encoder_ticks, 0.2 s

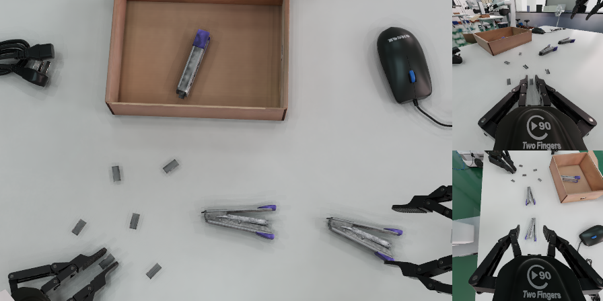R joints 77 -31 -46 66 -69 -84 9, 383 -193 107, 14 66 -74, 98 -21 0, 60. L joints -13 43 21 -58 26 56 42, 363 165 12, 62 -70 -35, -75 -67 0, 20. Camera 299 -2 847, 25 1 -97, 0 -100 -1
2924,1699,1519,2796,1263,1097,2153,60,1894,2539,2289,1384,2340,2688,2523,20

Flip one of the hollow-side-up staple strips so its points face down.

2924,1699,1519,2796,1263,1097,2153,60,1893,2538,2288,1387,2340,2693,2523,4
